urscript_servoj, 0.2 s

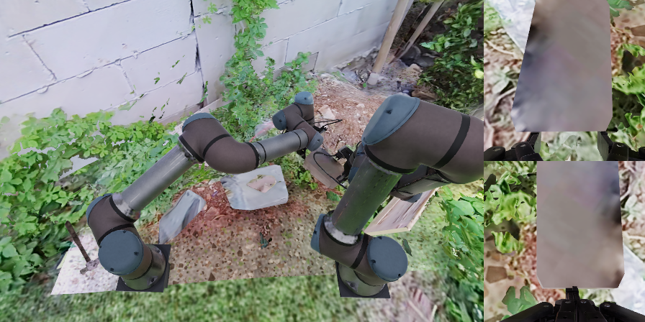R joints 64 -73 144 -163 -85 118, 395 -403 64, 7 6 -100, 59 -81 -1, 0. L joints 38 -20 42 -112 -110 -94, 559 -277 32, -27 -21 -94, -67 74 3, 66. Camera -194 9 1123, 54 3 -84, 3 -100 -2
servoj([1.1084, -1.2812, 2.5088, -2.8392, -1.4820, 2.0568]) # right
rq_move(255) # right
servoj([0.6558, -0.3449, 0.7363, -1.9577, -1.9266, -1.6471]) # left
rq_move(64) # left

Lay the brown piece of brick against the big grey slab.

servoj([1.1127, -1.3116, 2.5000, -2.8074, -1.4753, 2.0579]) # right
servoj([0.6528, -0.3628, 0.7380, -1.9484, -1.9347, -1.6458]) # left
rq_move(66) # left
